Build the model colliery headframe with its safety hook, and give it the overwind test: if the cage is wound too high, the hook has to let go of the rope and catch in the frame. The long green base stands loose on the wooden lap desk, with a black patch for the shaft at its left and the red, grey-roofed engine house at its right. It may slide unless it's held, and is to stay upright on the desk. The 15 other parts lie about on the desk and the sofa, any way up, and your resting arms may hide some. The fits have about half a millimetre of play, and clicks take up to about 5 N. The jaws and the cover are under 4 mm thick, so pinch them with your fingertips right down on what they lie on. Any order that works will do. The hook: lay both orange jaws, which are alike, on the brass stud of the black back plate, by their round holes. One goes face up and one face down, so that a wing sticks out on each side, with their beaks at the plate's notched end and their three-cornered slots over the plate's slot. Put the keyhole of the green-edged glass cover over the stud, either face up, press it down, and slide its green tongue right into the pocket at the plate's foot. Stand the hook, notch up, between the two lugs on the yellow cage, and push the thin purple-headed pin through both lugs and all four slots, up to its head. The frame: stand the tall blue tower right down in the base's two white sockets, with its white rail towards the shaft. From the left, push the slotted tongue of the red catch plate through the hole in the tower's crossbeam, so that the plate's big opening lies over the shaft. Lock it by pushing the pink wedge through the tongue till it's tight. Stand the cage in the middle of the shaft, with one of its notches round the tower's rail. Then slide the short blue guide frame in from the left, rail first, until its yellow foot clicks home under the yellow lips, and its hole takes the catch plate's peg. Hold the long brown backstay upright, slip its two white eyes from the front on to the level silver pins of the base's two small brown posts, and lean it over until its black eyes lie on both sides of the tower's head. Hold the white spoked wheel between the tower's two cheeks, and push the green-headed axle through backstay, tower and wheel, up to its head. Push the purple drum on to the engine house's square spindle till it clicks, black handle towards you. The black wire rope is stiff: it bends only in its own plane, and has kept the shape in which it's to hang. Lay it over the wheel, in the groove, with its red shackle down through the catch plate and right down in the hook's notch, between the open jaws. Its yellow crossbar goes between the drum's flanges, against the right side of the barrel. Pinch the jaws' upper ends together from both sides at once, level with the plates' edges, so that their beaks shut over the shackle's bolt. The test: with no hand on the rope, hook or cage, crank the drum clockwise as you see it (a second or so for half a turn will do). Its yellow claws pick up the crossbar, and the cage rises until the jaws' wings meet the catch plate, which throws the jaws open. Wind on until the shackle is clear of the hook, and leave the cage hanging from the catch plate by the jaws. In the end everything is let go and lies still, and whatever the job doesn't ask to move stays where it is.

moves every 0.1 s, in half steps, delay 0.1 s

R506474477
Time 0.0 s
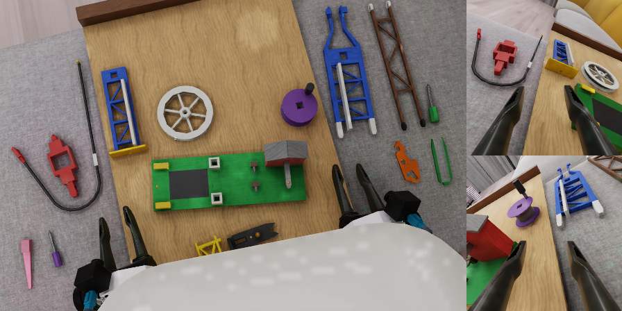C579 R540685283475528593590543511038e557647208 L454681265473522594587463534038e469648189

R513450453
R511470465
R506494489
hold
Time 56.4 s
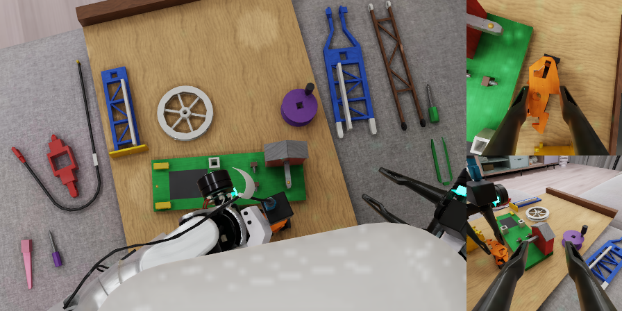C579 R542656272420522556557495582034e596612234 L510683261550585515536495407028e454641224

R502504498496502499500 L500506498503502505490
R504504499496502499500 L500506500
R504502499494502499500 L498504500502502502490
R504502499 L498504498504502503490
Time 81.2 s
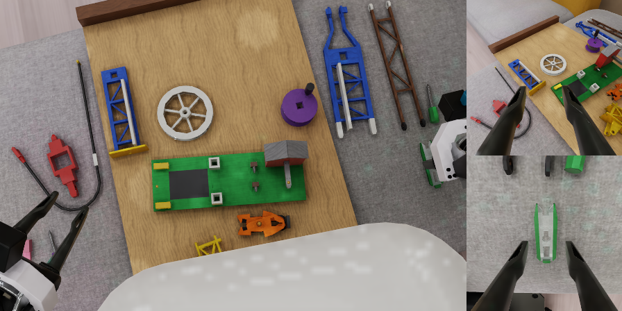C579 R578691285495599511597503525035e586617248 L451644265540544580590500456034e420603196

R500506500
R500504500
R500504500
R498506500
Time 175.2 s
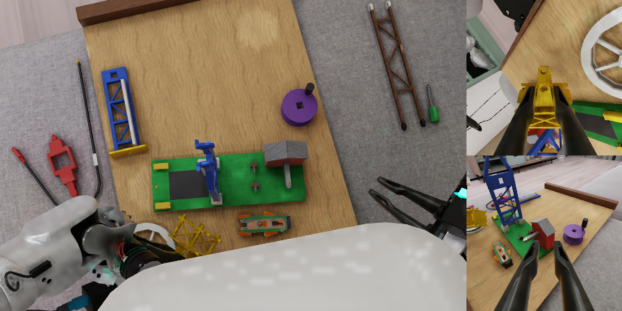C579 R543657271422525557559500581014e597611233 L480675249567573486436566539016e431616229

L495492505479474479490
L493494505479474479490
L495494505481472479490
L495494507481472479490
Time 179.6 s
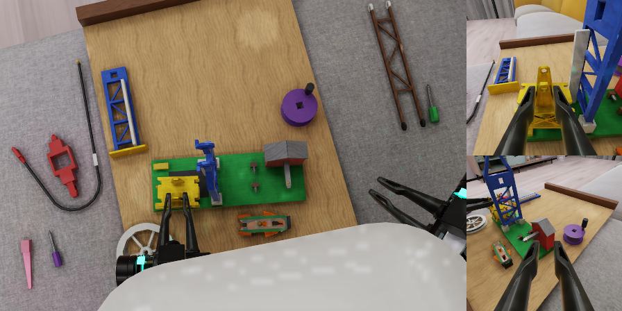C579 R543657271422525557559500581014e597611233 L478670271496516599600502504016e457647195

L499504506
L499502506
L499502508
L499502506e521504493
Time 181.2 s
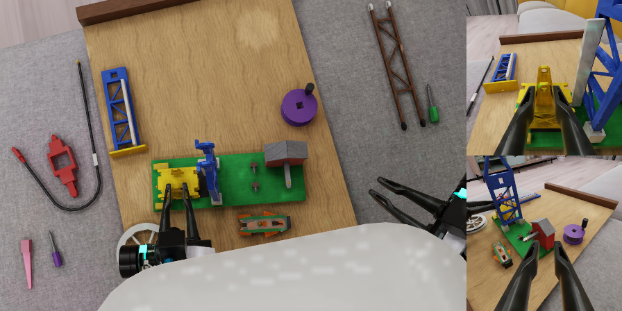C579 R543657271422525557559500581014e597611233 L478673274493517598600501507016e465649196

hold
L502498502
L504500503
L506502501
L504502501
L504502501
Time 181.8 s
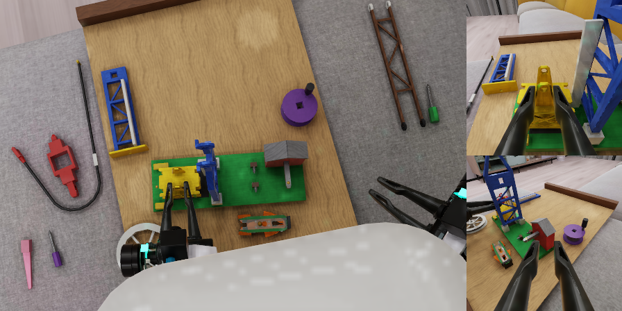C579 R543657271422525557559500581014e597611233 L478673275493517598600500507016e465649196

L504502501
L506502501
L506502501
L506504499
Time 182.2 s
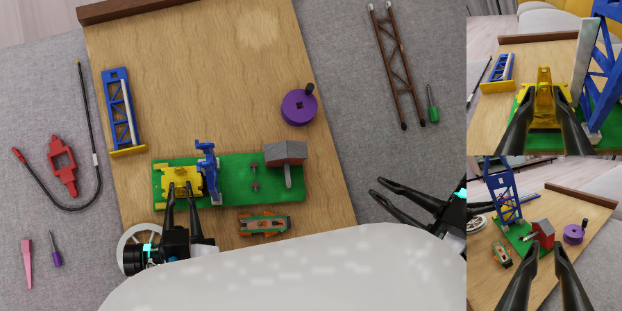C579 R543657271422525557559500581014e597611233 L479674275493517598600500507016e466649197

L504502499
L504502501
L504504501
L504504501
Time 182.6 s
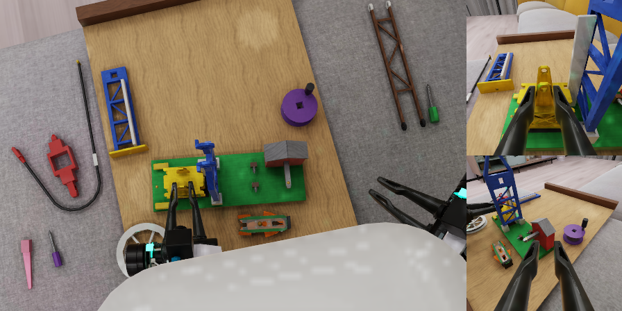C579 R543657271422525557559500581014e597611233 L480674275493517598600500507016e467649197

L504504501
L504504501
L502506498
L502504498
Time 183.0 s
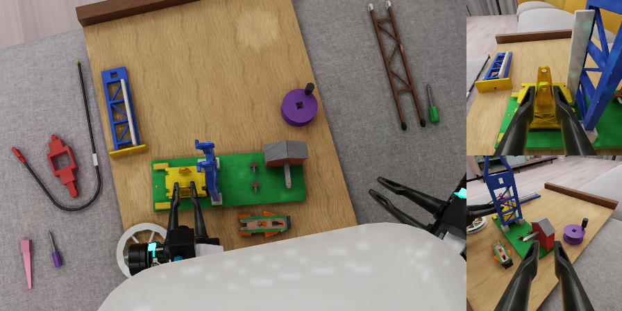C579 R543657271422525557559500581014e597611233 L480675275493516598600501507016e467649197

L502504500
L502504500
L500504498
L500504498
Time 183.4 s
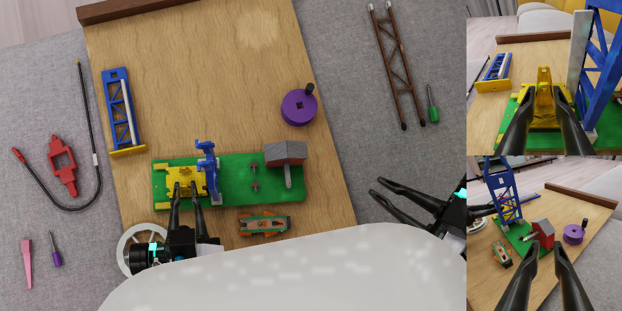C579 R543657271422525557559500581014e597611233 L480675275493516598600501507016e467649198

L500504498
L500504498
L500500500
hold
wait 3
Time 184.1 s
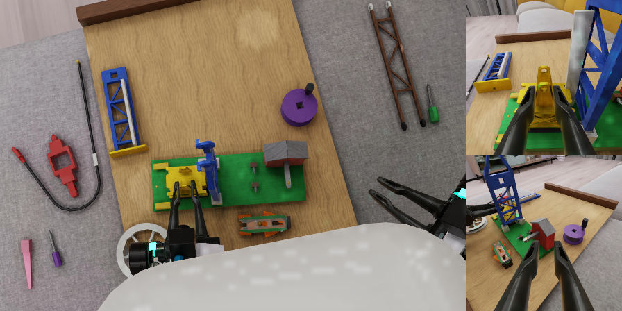C579 R543657271422525557559500581014e597611233 L480675275493516598600501507016e467649198

R492506499497496493521 L500500500502500500514
R486510496496494485521 L500500500502500500509
R479512495495490481513 L500500500500500500507
R477516494493490479500
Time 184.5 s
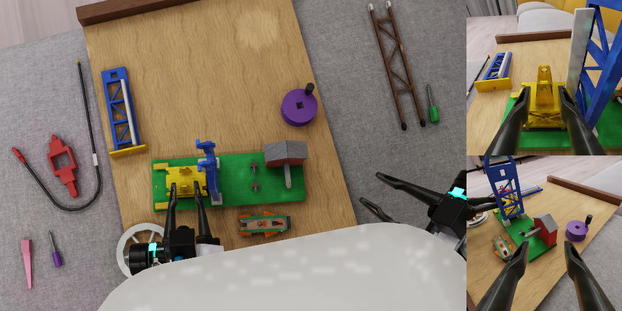C579 R541658271422533554556498583034e597611233 L480675275493516598600501507025e467649198

R477514494495490481500
R477514492495490481500 L501498496
R477514494495490479500 L501498492
R477514494495490479500 L500498490
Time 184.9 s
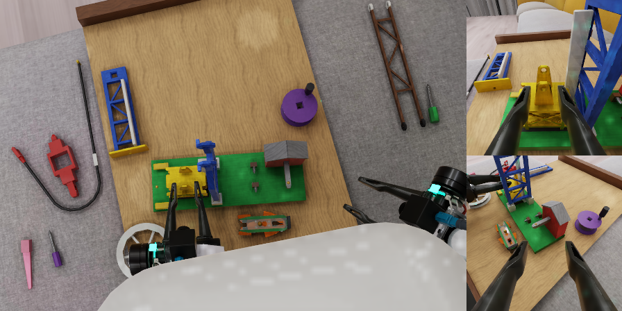C579 R536662269425547546549494587035e596612234 L481675275493516598600500507025e467649197

R479512495495492481500 L497496481
R479512495494492483500 L494492475500502500500
R479512495494492483500 L494492473498504502500
R482508495496492487500 L495494479
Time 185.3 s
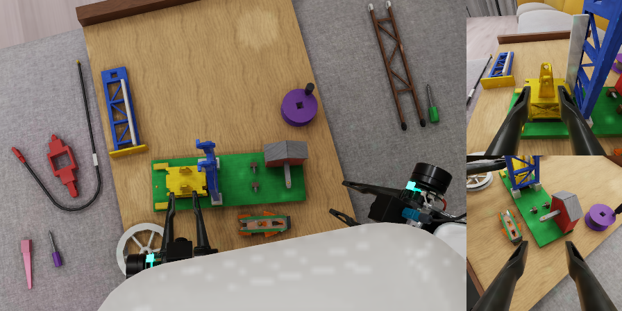C579 R532665268430560539543491590035e595615236 L480673271494516599600500506025e466648193

R486506496498494490500 L488492486498506500500
R486508496498494490500 L479488493498510500500
R486508498498494490500 L475484494498512502500
R486506496496494489500 L475484494498512502500
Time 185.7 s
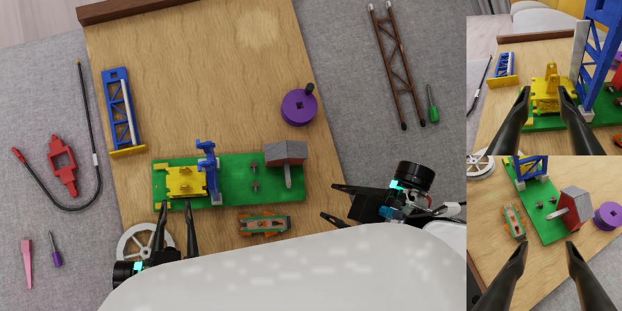C579 R529667267434567535538489592035e593617238 L477671268500518598600500500025e461647190

R486506496496494489500 L474486496498510502500
R488506496497494491500 L480488497498508502500
R488506496497496491500 L480486497498510502500
R488508496498496490500 L476486496498510502500
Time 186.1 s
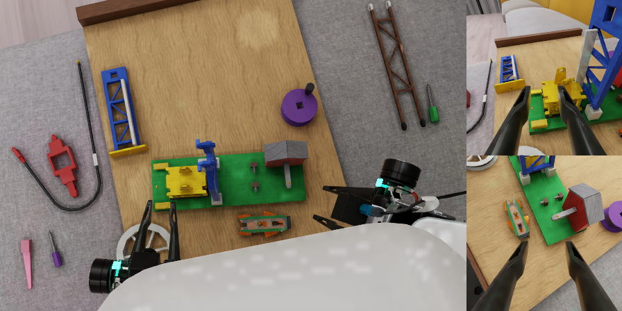C579 R527668267439573530534489594035e591619240 L473668267507519598600501492025e454645188

R486506498498494490500 L474486496498510502500
R488506498498494490500 L476486496496512499500
R488506496498494490500 L476484498496512499500
R488508496498494490500 L474484498498510502500
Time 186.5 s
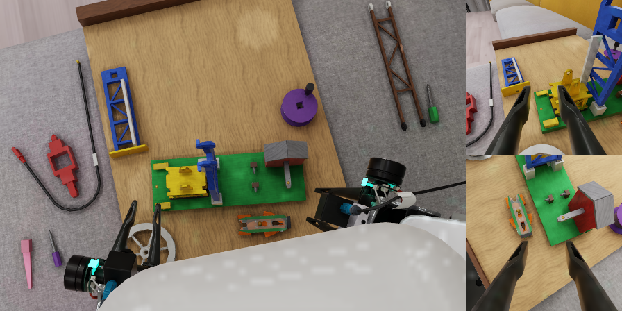C579 R525670266444578527530489595035e589621241 L468665267516522596599501484025e448642187

R492504499499496496500 L484490498500506502500
R492504499499498494500 L484490498498506502500
R490508497498496490500 L480486497498510502500
R486508496497494491500 L474484498498512502500
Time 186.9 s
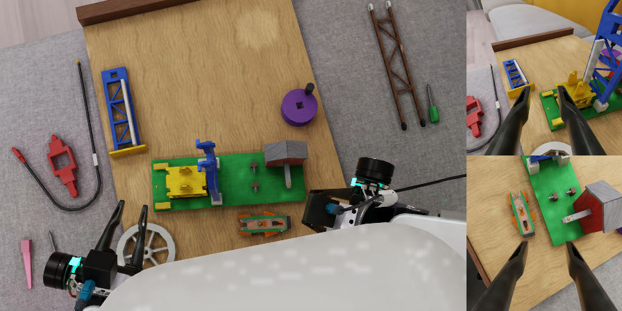C579 R523671266448582524526489596035e587622243 L464663266521523595598501478025e443639186

R488508498496494489500 L474484498498512500500
R488506498496496489500 L476484496498510502500e482484495
R488506496497496491500 L476484496498510502500e482484495
R492504497499496494500 L484490498498506500500
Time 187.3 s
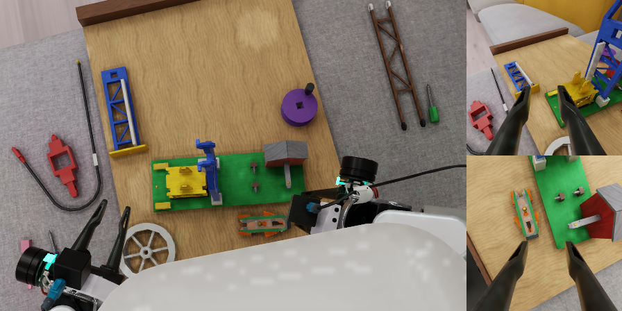C579 R521673265454586520522490597035e584624245 L460659266529525592595501470025e438635186

R492504499499496494500 L484490500498508502500
R490508499498496490500 L480486497498510502500
R488508496496494489500 L474484498498510502500
R488506496496494489500 L476486496498512502500
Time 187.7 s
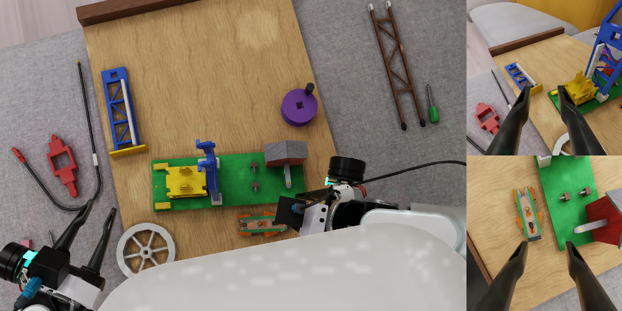C579 R519674264459589517519490598035e581626247 L456657265535526590593500463025e435632186

R488508498498494490500 L474486498498512502500
R488508496498494490500 L474484498498510502500
R492504497499498494500 L484490500498506502500
R488506496498496490500 L494498499
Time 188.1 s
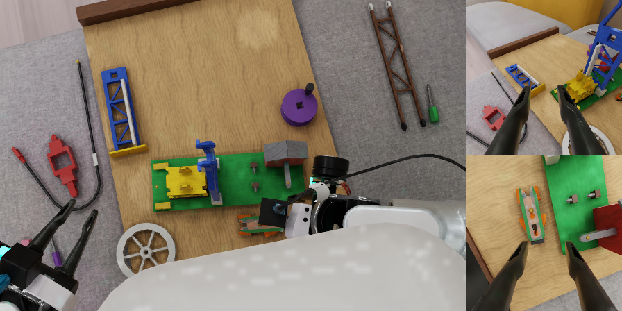C579 R517676264465593514515491598035e577628249 L451654265542528586590500456025e431628187

R484512496494492483500
R481512495494490485500
R484510496496494487500
R486508496496494487500
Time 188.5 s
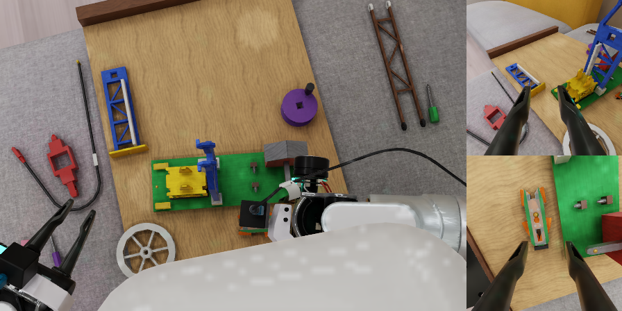C579 R515678263474596510509493599035e572629252 L451654265542529586590500456025e430627187

R486508496496494487500
R486508496496494489500
R488506496498494490500
R490506499498496490500
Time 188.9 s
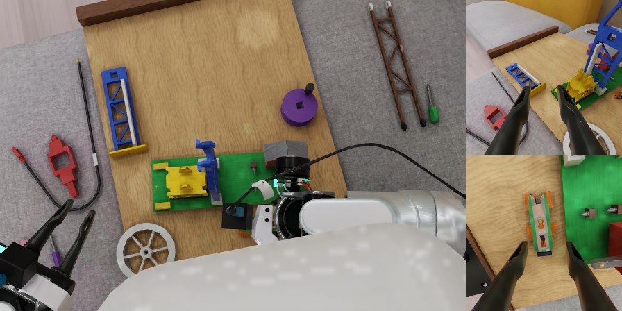C579 R512679262483598506505495600035e566630254 L451654265542529586590500456025e430627187

R490506499497496491500
R492504497497496493500
R494504497499496496500e486490514
R494504499499496494500e485488516
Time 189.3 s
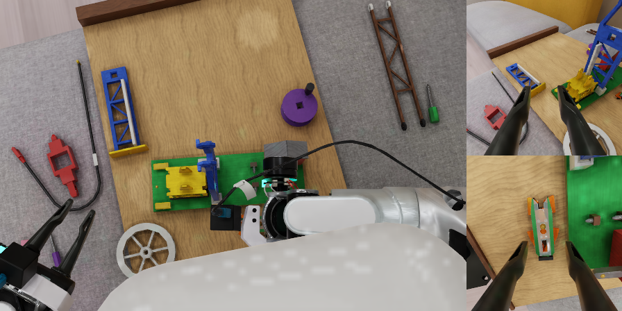C579 R511681262488599504502497600035e562631255 L451654265542529586590500456025e430627187

R494502501499498494500
R494502499499498496500
R496504497499498496500
R496504497499498496500
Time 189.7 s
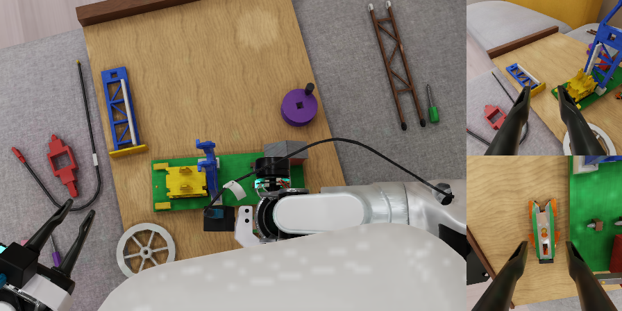C579 R509681262492600503500497600035e560629257 L451654265542529586590500456025e430627187

R496502499499498496500e486488512
R496502499499498496500e486486514
R496502501501498496500
R496502499499498496500
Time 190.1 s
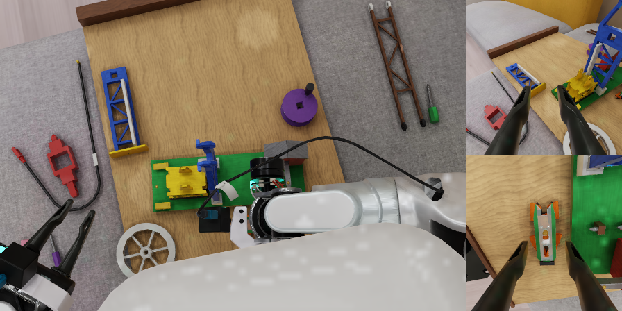C579 R509682261495600502499498600035e557628258 L451654265542529586590500456025e430627187

R496502499499498496500
R496502499499498496500
R496502497499498496500
R496502497499498496500e484488510
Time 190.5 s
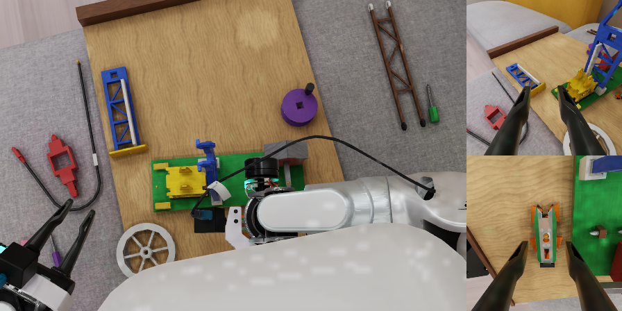C579 R508682261497600501498499600035e555628258 L451654265542529586590500456025e430627187

R496504499499496496500e484486512
R497500504
hold
hold
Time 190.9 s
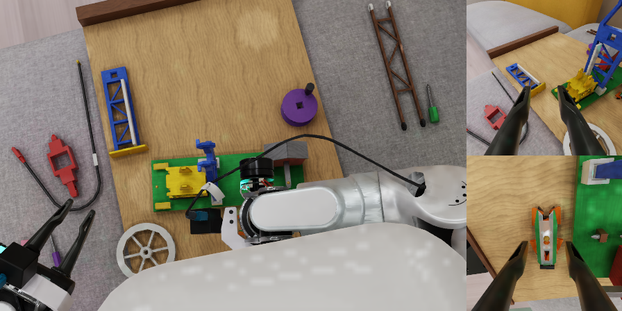C579 R507683261500600500496500600035e553626260 L451654265542529586590500456025e430627187

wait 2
R500502500
R500504500
R500506500
R500506498
R500506498
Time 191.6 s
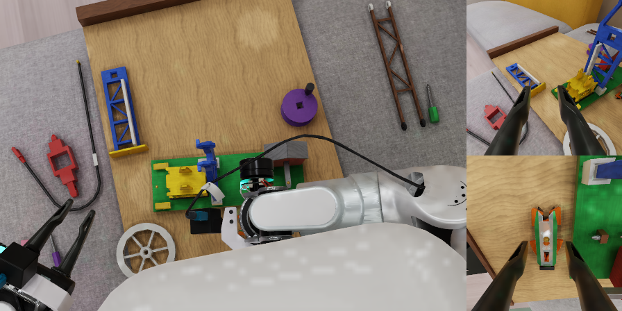C579 R507683261500600500496500600035e553626260 L451654265542529586590500456025e430627187

R500506500
R500506500e493494505
R498506500e493492505
R500506502
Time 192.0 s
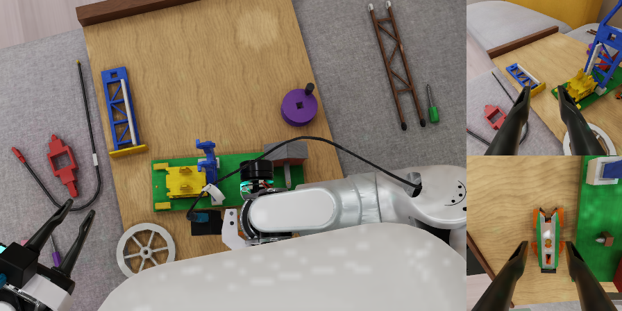C579 R507684261500600500496500600035e553626260 L451654265542529586590500456025e430627187

R500506500
R500506500
R500504500
R500504500
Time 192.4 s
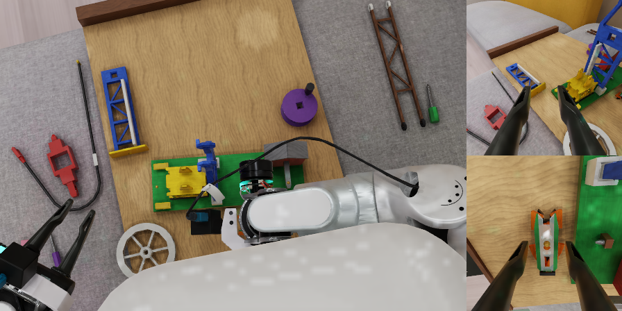C579 R507685261500600500496500600035e552626260 L451654265542529586590500456025e430627187

R500506500
R500506500
R500506500
R498506500
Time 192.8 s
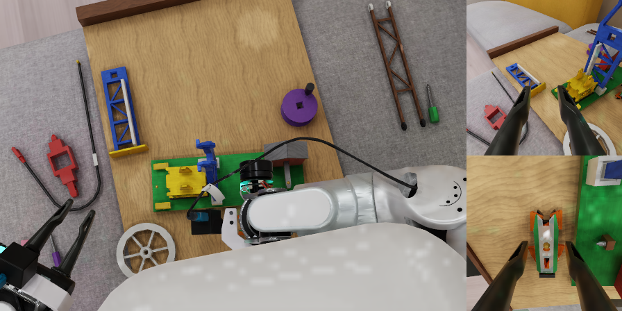C579 R507686261500600500496500600035e552626260 L451654265542529586590500456025e430627187

R500506498
R500506498
R500506500
R500506500
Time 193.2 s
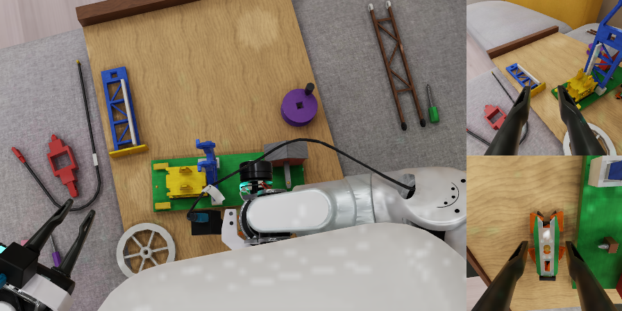C579 R507687261500600500496500600035e552627259 L451654265542529586590500456025e430627187

R500506500
R500506500
R500506500
R500506498
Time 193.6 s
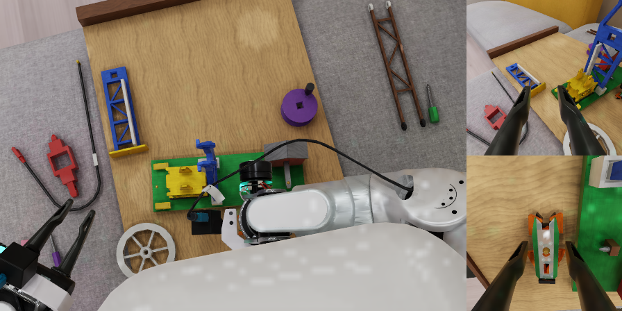C579 R507688261500600500496500600035e551627259 L451654265542529586590500456025e430627187

R500506498
R500506500
R500506500
R498506500
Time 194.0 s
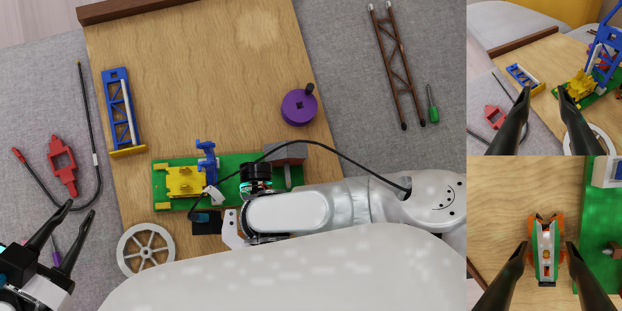C579 R507689261500600500496500600035e551628259 L451654265542529586590500456025e430627187

R498506500
R500506498
R500506498
R500506500
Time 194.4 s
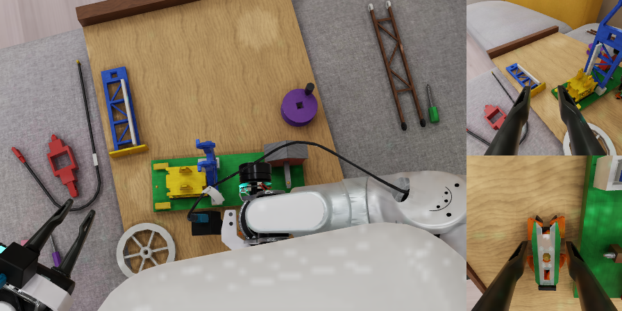C579 R507690261500600500496500600035e551628259 L451654265542529586590500456025e430627187

R500504500500498500465
R500502500500498500465
R500502500500498500477
R500502500500500500477
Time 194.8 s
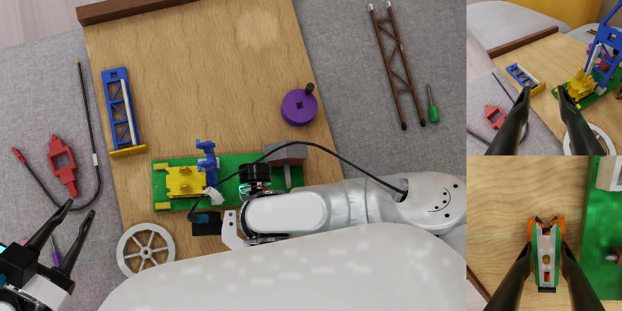C579 R507691261500600500495500600024e551628258 L451654265542529586590500456025e430627187

R500502500500500500477
R500500500
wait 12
R500488500
R500476500
R500478502
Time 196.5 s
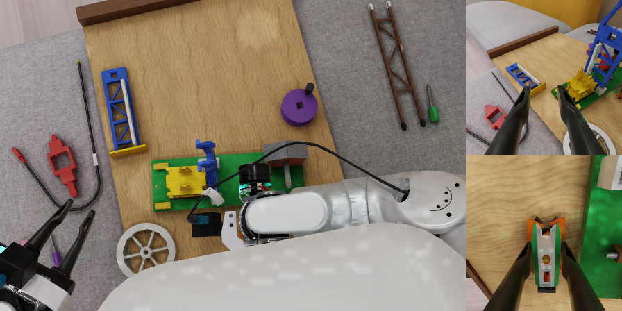C579 R507689260500600499495501600024e551628259 L451654265542529586590500456025e430627187

R496478501505496507490
R492474499510490514490
R492480501508492511490
R494486499508490511490 L511496496496500497504
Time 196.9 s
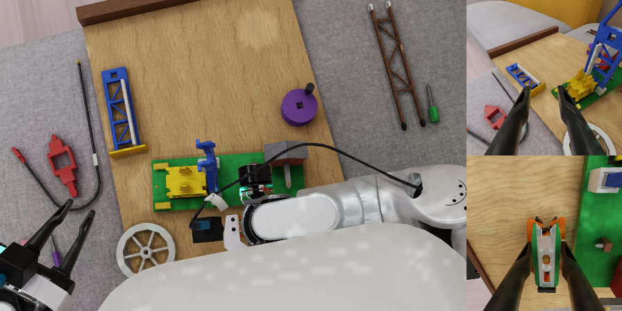C579 R506685260494600503491496600024e554626260 L451654265542529586590500456025e430627187

R490486499513486518490 L522492491490498497500
R492488499512488516490 L520492491492498497500
R494492499509492509490 L520492491492500497500
R496492499509492509490 L524492489490498497500
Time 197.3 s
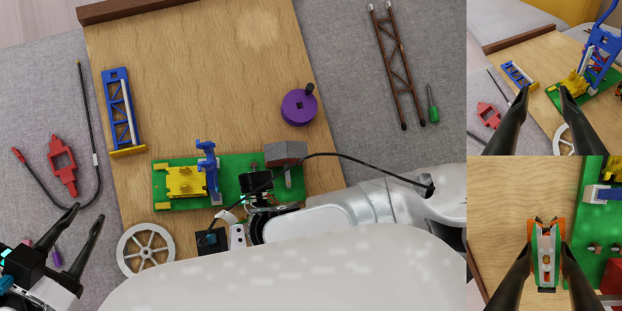C579 R505682260483598510484487598024e556625260 L454653263542532585590496457028e430626185

R496494497507492509490 L526492490489498494500
R496494499507494509490 L526492490489500494500
R494492499507494509490 L526490490490500497500
R496494499505494507490 L524492491490498497500
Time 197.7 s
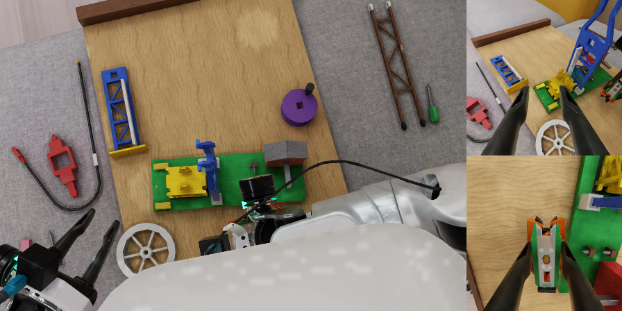C579 R504681259476596514480481596024e558625260 L460651261543538582590490458028e430625184

R496494499507492507490 L524494489491498495500
R494494499507492509490 L526496488489500494500
R494492499507492509490 L528498488489500494500
R496492497507494509490 L528498490489498494500
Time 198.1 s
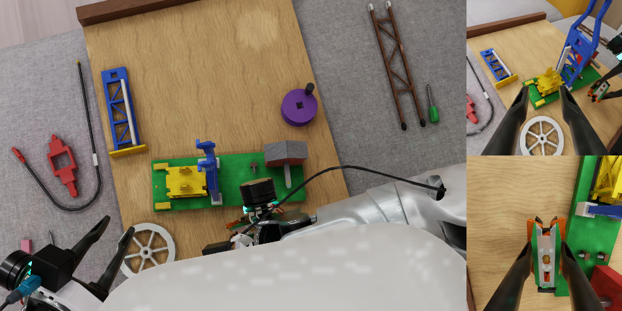C579 R503680259470594517476475594024e559624260 L464650259543543579590484460028e430625184

R496492497509494509490 L528496490489498494500
R496496499505494507490 L521496493492500497500
R496496499505494507490 L521500493492500497500
R496494499507492509490 L524504489491498495500
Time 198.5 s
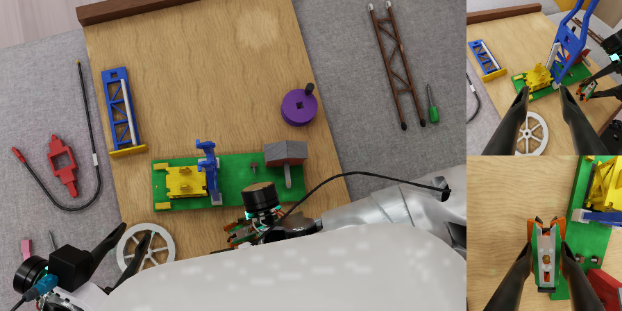C579 R502678259463591520473469591024e560624260 L469650257544548576590478462028e431626184

R494494497507492509490 L528506490489498494500
R496494497507492509490 L528506490489498494500
R496492497507492509490 L528504490489498494500
R498496498505496507490 L519504493492500497500
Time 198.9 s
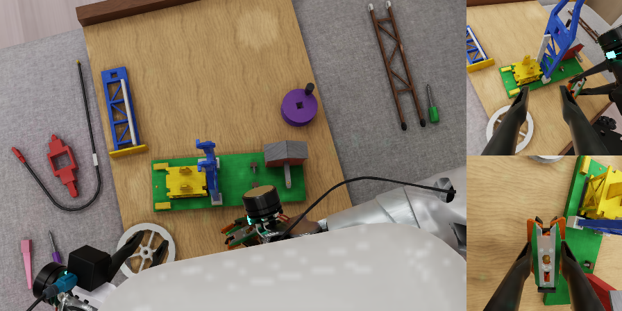C579 R501677258456587522470462588024e562624260 L475652254544553572590472466028e433629184

R496496497505496507490 L519506495495500495500
R494494497505494507490 L521512493491498495500
R494494499507492509490 L524514491489498494500
R496494499507492509490 L524512491491498495500
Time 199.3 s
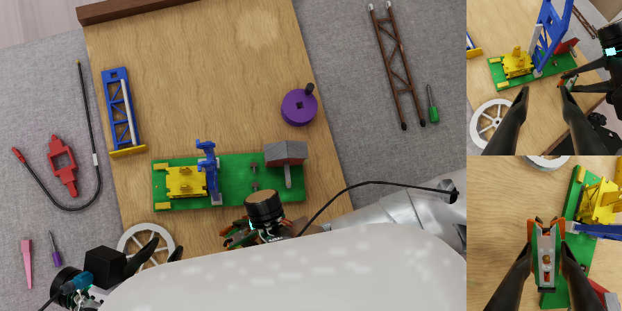C579 R500676258450583524469457585024e562624260 L479654253545556569589467469028e435632185

R496494497507494507490 L524512491490498497500
R496494497507494507490 L521512493490500497500
R496494497505494509490 L523512493491500495500
R496494499505494509490 L522514491491498495500
